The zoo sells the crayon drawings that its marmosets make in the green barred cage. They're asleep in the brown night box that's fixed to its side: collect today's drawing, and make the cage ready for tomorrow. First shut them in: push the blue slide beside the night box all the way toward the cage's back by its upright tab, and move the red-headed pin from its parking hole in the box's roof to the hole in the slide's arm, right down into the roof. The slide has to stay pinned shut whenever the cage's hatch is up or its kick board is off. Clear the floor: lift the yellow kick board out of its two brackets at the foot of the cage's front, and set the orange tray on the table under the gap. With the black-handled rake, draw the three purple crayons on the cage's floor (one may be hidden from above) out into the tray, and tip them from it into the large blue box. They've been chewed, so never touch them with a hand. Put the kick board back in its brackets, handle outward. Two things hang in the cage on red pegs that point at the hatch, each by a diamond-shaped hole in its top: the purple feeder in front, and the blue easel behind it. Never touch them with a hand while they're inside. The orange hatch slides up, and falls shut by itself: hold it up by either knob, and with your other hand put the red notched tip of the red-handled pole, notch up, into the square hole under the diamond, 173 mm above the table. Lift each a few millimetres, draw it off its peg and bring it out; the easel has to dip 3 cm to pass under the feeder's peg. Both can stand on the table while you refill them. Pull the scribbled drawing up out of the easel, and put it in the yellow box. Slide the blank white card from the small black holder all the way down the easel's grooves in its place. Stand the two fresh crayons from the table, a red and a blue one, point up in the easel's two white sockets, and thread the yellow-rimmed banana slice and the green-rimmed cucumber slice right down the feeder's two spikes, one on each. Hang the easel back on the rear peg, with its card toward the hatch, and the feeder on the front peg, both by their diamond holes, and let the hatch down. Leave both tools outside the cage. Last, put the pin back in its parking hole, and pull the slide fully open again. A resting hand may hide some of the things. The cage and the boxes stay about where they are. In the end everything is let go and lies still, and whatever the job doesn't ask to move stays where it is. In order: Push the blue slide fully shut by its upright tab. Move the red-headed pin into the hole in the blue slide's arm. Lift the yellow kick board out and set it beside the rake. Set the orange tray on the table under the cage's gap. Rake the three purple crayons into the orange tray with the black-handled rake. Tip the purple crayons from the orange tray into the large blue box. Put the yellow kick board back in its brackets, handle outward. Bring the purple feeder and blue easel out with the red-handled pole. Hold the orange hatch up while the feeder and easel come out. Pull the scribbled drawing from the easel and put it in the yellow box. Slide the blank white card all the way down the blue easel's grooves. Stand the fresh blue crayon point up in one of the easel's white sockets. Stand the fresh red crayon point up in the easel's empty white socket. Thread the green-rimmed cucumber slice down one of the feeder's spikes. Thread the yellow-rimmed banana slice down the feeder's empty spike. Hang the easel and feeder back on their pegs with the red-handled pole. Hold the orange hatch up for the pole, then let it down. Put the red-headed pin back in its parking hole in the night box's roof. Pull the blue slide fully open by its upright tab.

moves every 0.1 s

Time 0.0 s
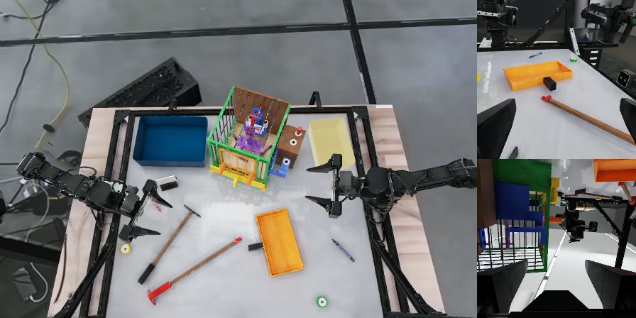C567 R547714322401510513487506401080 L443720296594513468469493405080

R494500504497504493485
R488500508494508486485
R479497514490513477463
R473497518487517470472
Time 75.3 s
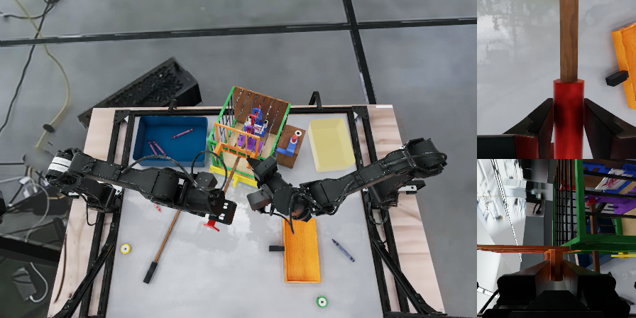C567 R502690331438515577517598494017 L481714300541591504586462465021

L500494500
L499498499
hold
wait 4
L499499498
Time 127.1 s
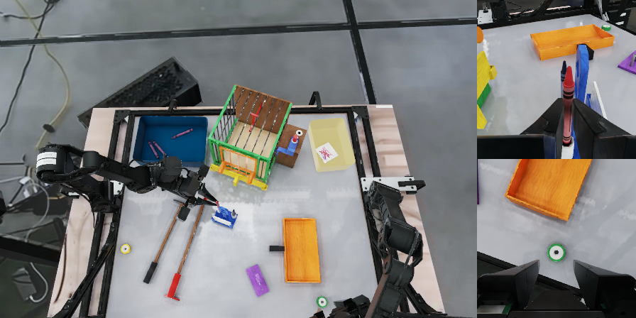C567 R560747236488593534594499535047 L479735312588533465463501407006

L500500500500500500494
hold
hold
hold
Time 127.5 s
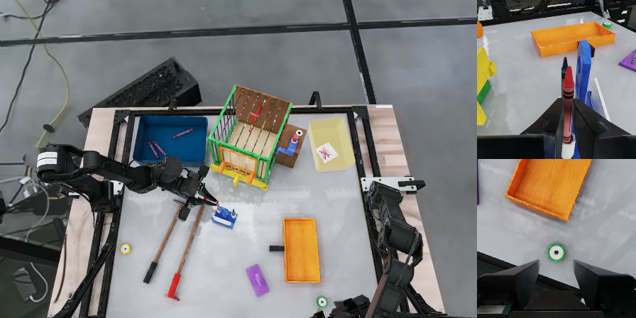C567 R560747236488593534594499535047 L478736312588534466463501407006

L500502500
L500502500500499501494
L500503500
L500504500
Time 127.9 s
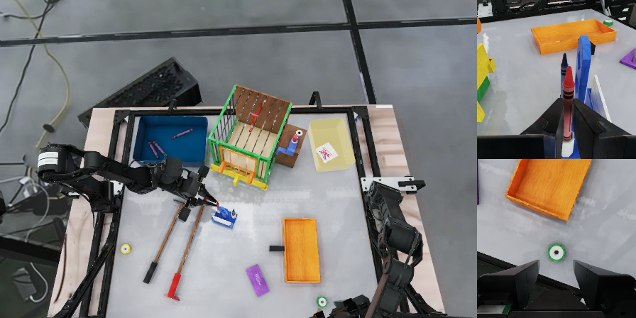C567 R560747236488593534594499535047 L478737312588535466464501407006

L500505500
L500504500
L499504500
L499505500
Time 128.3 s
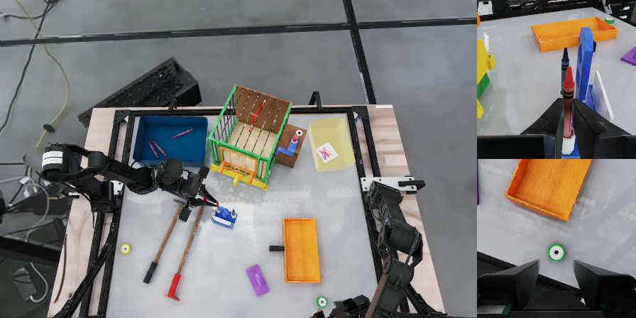C567 R560747236488593534594499535047 L478739312588535467464501407006

L500506500
L500503499
L500503499
L500504500
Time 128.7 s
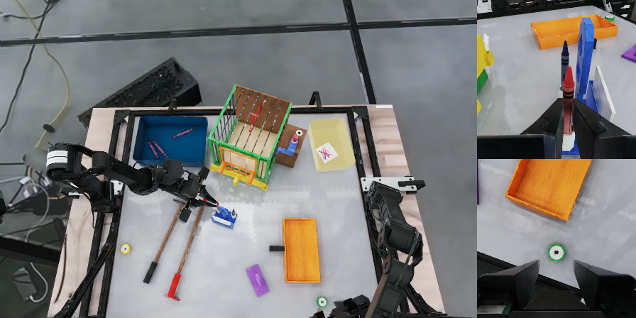C567 R560747236488593534594499535047 L478740312588535466464501407006

L500505500
L500504500
L500504500
L500505500
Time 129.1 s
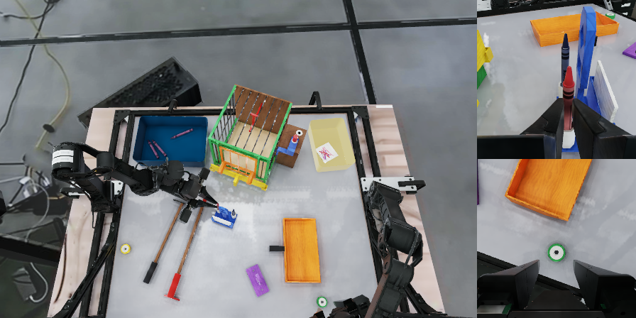C567 R560747236488593534594500535047 L478742312588535466464501407006

L500505500
L500503500
L499502500
L499502500
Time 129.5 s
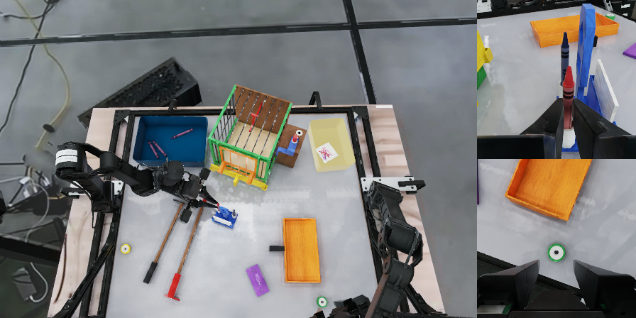C567 R560747236488593534594500535047 L479742312588534466464501407007

hold
L499502500
L499502500
L499502500
L499502500
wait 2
R499508503 L499501500500500500514
R498514504 L499501500500500500509
R498518506 L489498504500500501506
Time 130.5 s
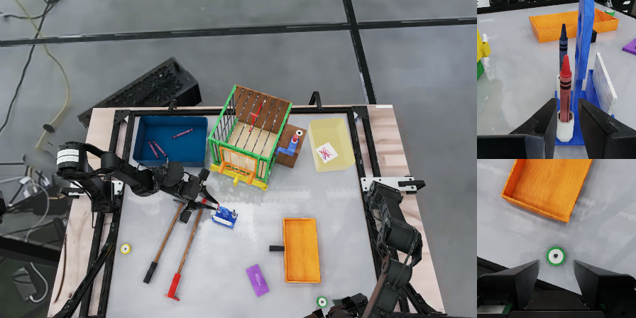C567 R560750237488593534594499535047 L478744312587535466464500407016

R497516505500501501500 L482491508
R498515505 L477489509
R498514504 L476488509
R499509503500500500460 L486492506
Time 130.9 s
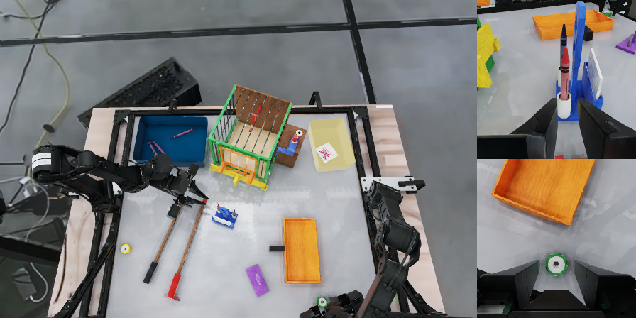C567 R559757239487593534594500534041 L469740315587536466464499407015

R499503501500500500460 L496496502
R500500500500500500466 L501497499
R500500500500500500472 L502497500
R500500500500500500472 L501497501
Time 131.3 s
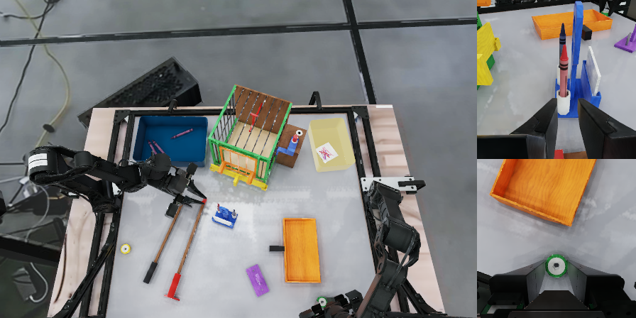C567 R559757240487593534594500534029 L468740315587535466464500407015

R500500500500500500472 L501497501
L501497500
L501497500
L501498500
L502497500
L501497500
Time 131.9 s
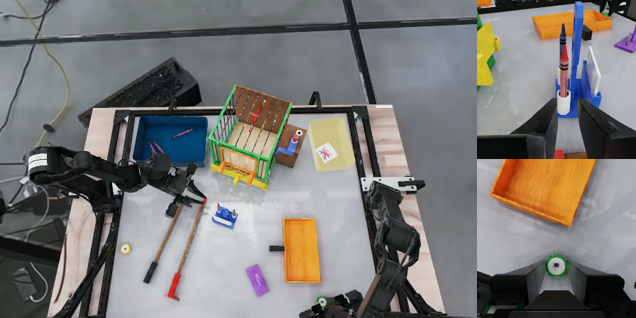C567 R559757240487593534594500534029 L468740315587535466464500407015

L501497500
L501497500
L501498500
L501498500
L501498500
L501498500
L501497500
L501497500
L501498500
L501497500
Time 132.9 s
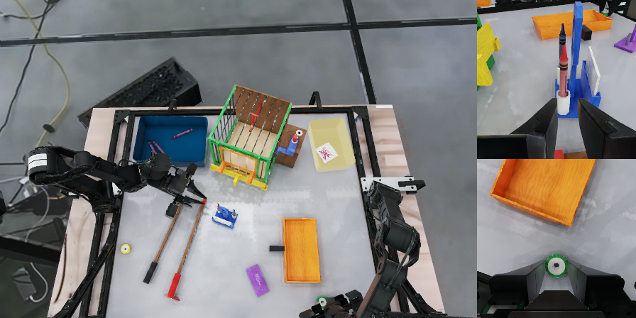C567 R559757240487593534594500534029 L468740315587535466464500407015

L501497501
L501498500
L502498501
L501498500
L501497501
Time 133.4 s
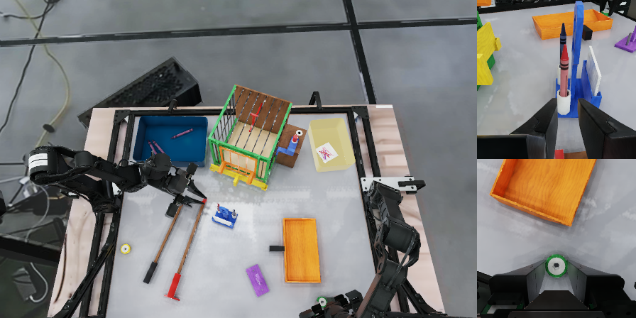C567 R559757240487593534594500534029 L468740316587535466464500407015

L501497500
L501497500
L501497500
L501497500
L501497500
R500488500 L492499495501498506500
R500477500 L482501489501496513500
R481474503500493500490 L472504484501494521508
R462477508500486500490 L468503482501492523508
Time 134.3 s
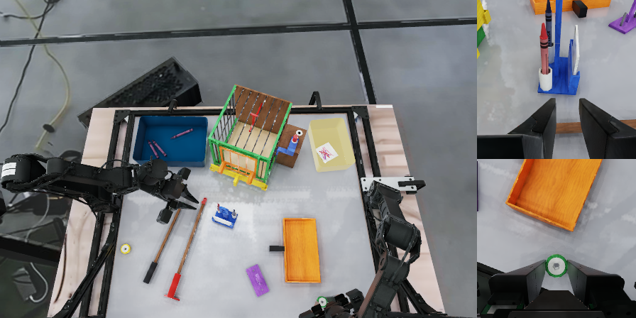C567 R555749241486593534592499540029 L459741311579554471470494405020

R446484512500481500490 L460504479502491528512
R441490512500479501490 L455506477503490532508
R438493512500478501490 L447506472503488537513
R438492512501478501490 L442507469503487540509
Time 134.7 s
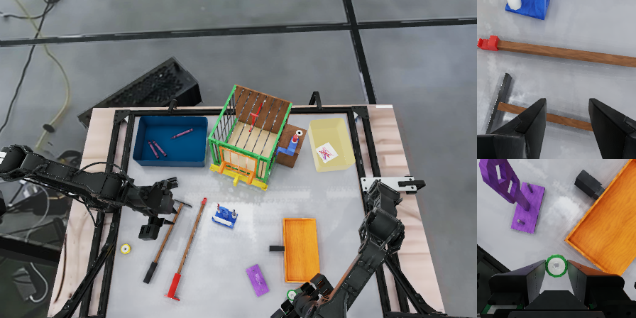C567 R532745245477593528577499564029 L440744300549586484488489401034

R441492511501479501490 L439507467503487542512
R444493511500480501490 L439506467502487543507
R464503507500487500490 L439505467502487543508
R482511503500493500490 L439505466502487542500
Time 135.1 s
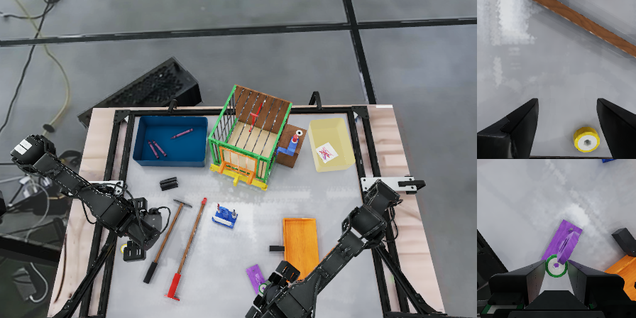C567 R514745249471593523560499580029 L415747288494600493513494401046

R495510499 L451503473502489533500
R498504500 L464502480501492525500
L483500490500496512500
L496499495500499503500
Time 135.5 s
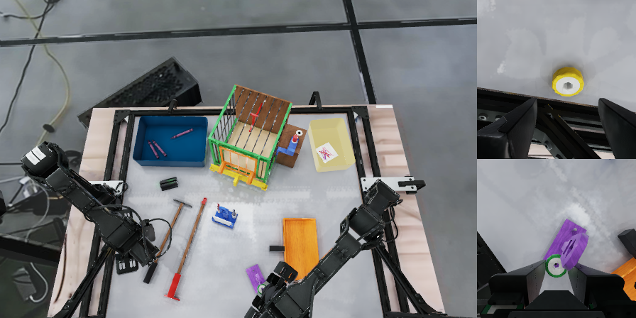C567 R513747249471593522559499581029 L403747281466594492523501403047

L501499498
L502499499
L501499498
L501499498
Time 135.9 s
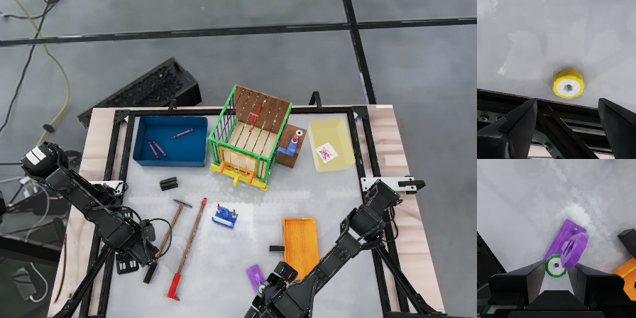C567 R513747249471593522559499581029 L403748281467594493523501403047

L501499498
L502499498
L502499499
L501499499
L501499498
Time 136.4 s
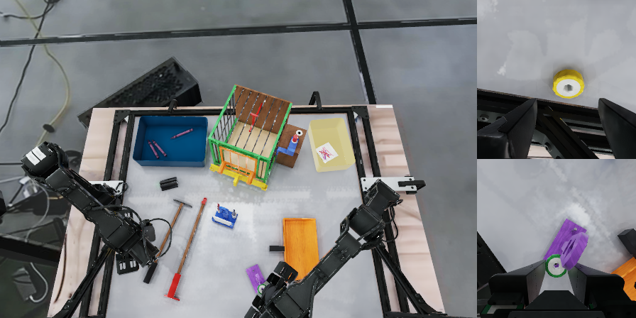C567 R513747249471593522559499581029 L403748281466594493523501403047

L501499498
L501499499
L501499499
L501499498
L501499498
L502499498
L501499499
L502499498
L501499499
L501499499
L501499499
L502499498
L501499498
L501499498
R499501500
R499502500 L502499499
R500503499
R501505500
R501506500
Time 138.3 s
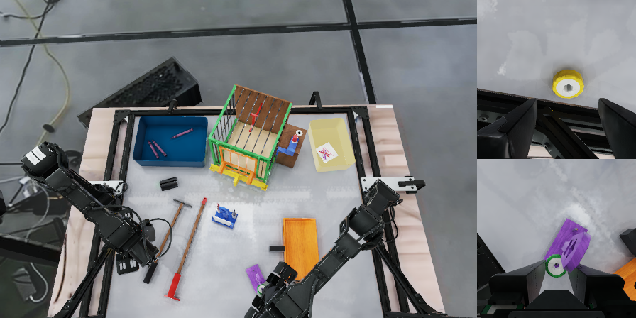C567 R513748249471593522559500581029 L403747281467594493523501403047

R500505499
R500504499
R500505500
R501506500
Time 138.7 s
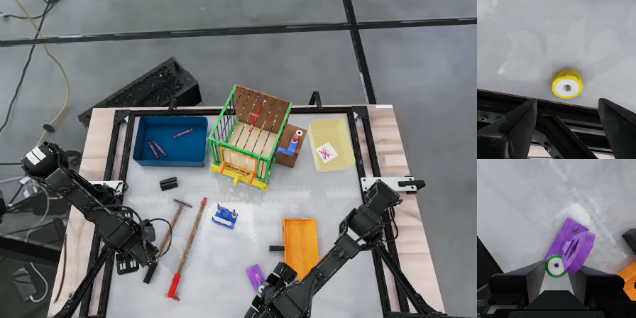C567 R513750249471593522559500581029 L403747281467594493524501403047

R501505500
R500505500
R500505500
R500505500
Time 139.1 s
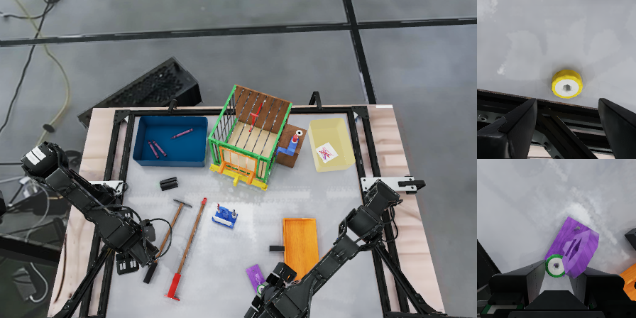C567 R513751249471593522559500580029 L403747281467594493524501403047

R500505500
R500505500
R501505500
R501506500
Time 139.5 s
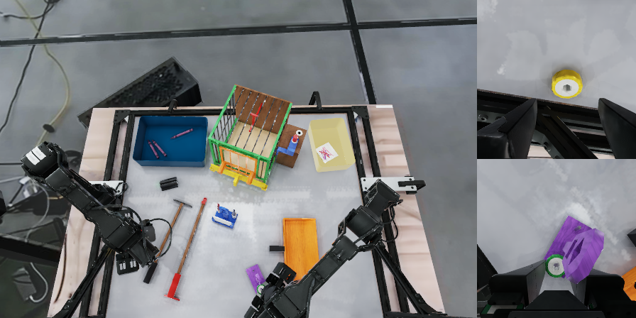C567 R513753249471593522559500580029 L403747281467594493524501403047

R501505500
R500504500
R500505500
R500506500
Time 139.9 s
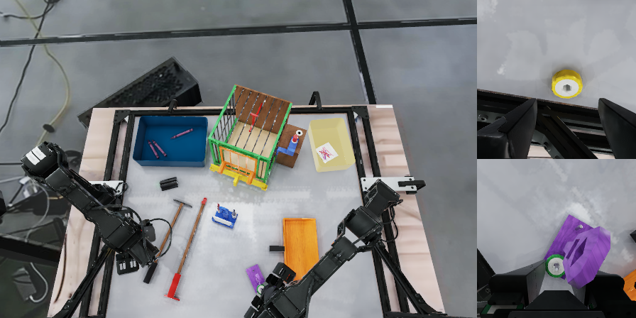C567 R513755249471593522559500580029 L403747281467594493524501403047

R500505500
R501503501
hold
hold
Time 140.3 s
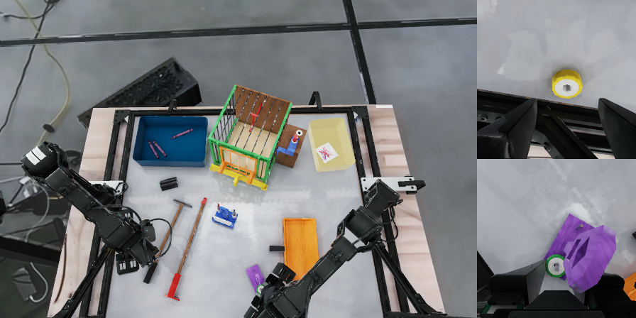C567 R513755249471593522559500580029 L403747281467594493524501403047

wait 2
R501501500500501500514 L498509499
R501501500500501500511 L496519498499500500500
R503490498500500500509 L494522497
R506480496 L494521497
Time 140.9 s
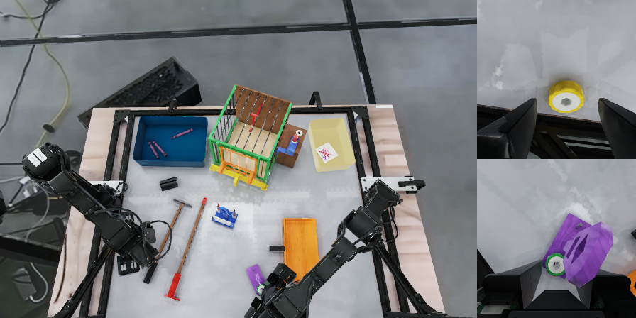C567 R513755249471593522560500580039 L402753280467594492523499403047

R508473493 L495512499500500501460
R508472493 L498504500500500500460
R509481495499505506500 L500500500500500500465
R510488496497511513500 L500500500500500500471
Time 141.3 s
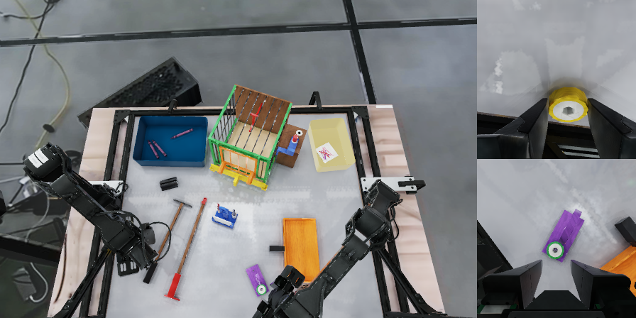C567 R517745246468592523563503578039 L401756280467594491524499403029

R516491496496519522496 L500500500500500500471
R520488495494524528500 L500500499500500500471
R519489495495520525500
R514491496496515519500
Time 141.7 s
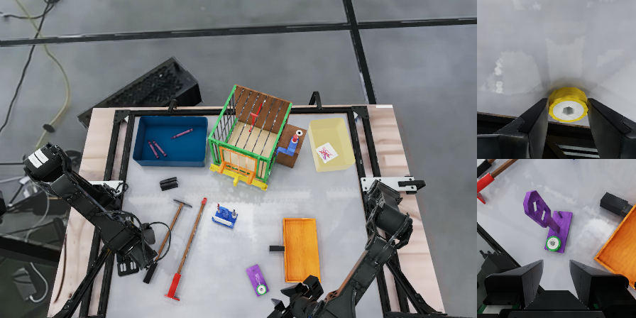C567 R524741244445579529575531558036 L401756280467594492523499403029

R506495499498508510500
R501498500499503503500
hold
hold
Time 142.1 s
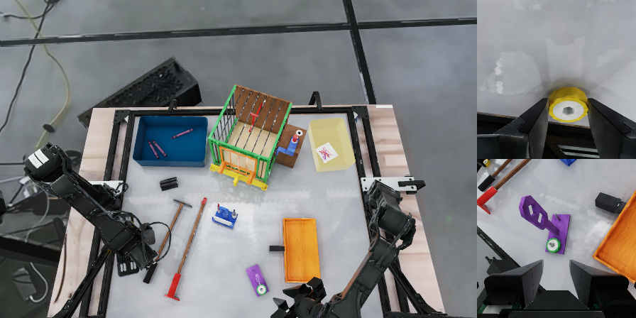C567 R524740244443576531576536554036 L401756280467594492523500403029

hold
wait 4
L500487501
L501475501
L523470496499488500490
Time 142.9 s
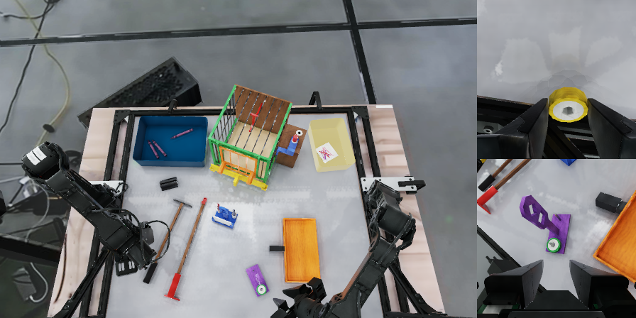C567 R524740244442576531576536554036 L401751280467594492524500403029

L543472492500476500490
L560477488499468500490
L563482487499466501490
L567486487499465500490
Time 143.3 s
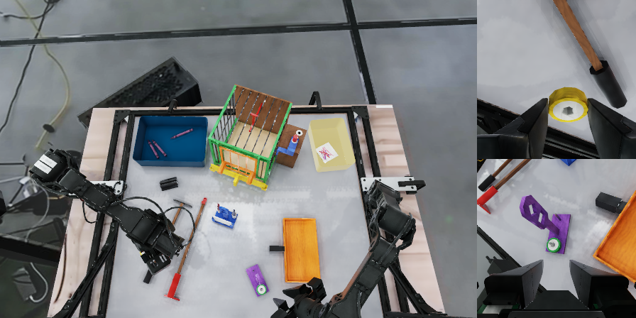C567 R524740244442576531576536554036 L422742276472594479559499419029

L567488487500465500490
L568490488500464500490
L568492488499464500490
L568494488499464500490
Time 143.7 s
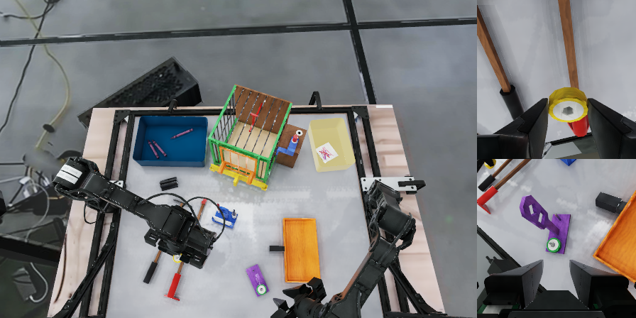C567 R524740244442576531576536554036 L453739270488594468593499463029

L568495487499463501490
L567498487499464501490
L568499488499464500490
L568502489499464500490
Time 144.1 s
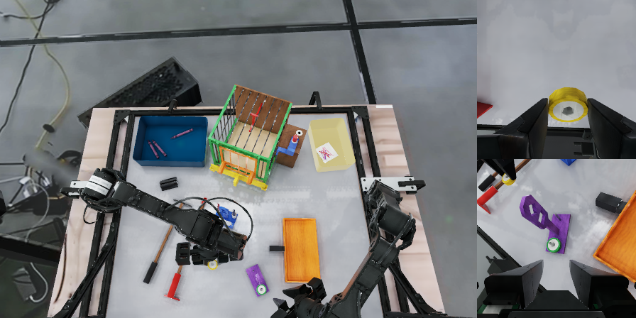C567 R524740244442576531576536554036 L480739266505594466599500512029

L568503489499464500490
L565506489498465501490
L563506490498467500490
L542512494499478500490
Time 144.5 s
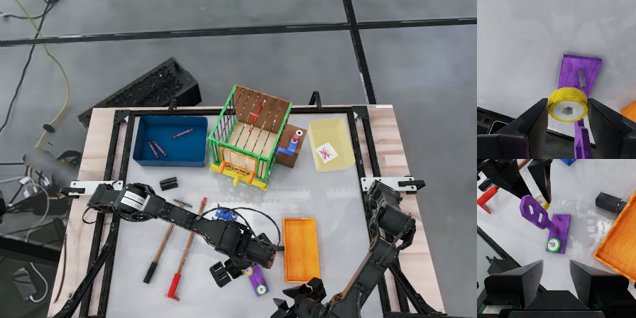C567 R524740244442576531576536554036 L505742262519594471583500556029

L522516496500488500490
L508512499500496500490
L503503499
hold
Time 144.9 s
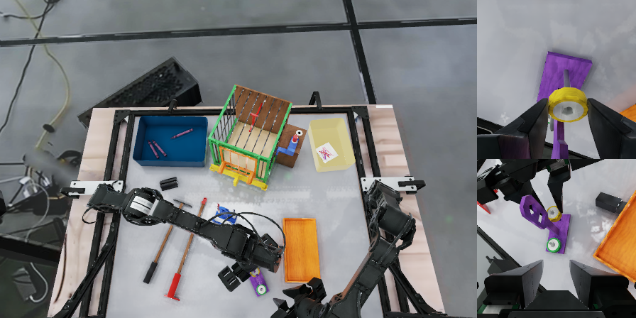C567 R524740244442576531576536554036 L509747261521594473579500561029

hold
hold
L500500501497500498490
L499502501493500497490
L499504501495500499490
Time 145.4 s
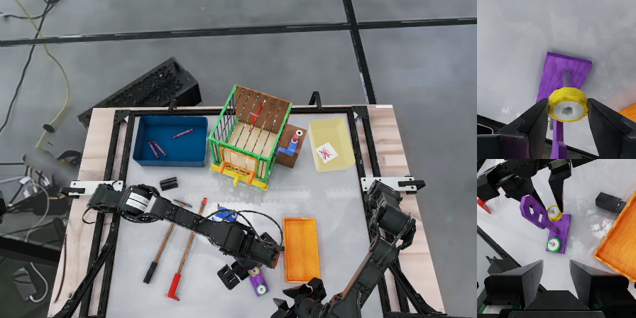C567 R524740244442576531576536554036 L509747262524592468579501562029

L500505500
L501503500
L500504501
L500506501
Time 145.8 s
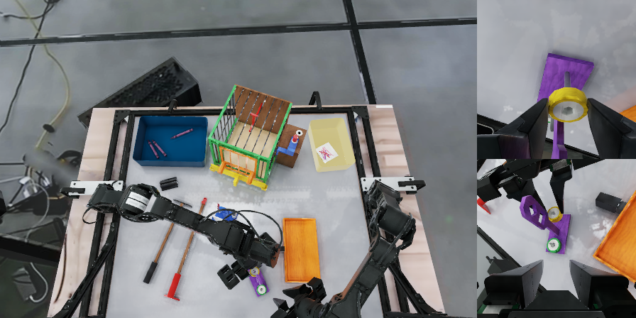C567 R524740244442576531576536554036 L508748262524591467579502561029

L500507501
L500508501
L500500500500500500490
L500500500
